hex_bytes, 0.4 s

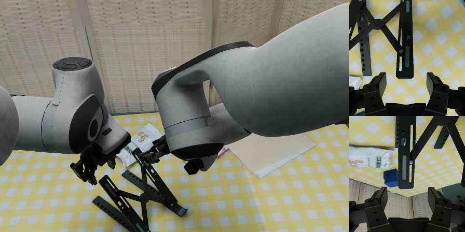R -88 581 534, -66 66 36, -54 -7 -84, 54. L -210 576 457, -5 100 4, -60 0 -80, 54. Camera 798, -3 65 76, 100 4 0

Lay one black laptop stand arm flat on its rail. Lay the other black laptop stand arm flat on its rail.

8037FFA187F881C7FE5D57F97F896F8008008005D5
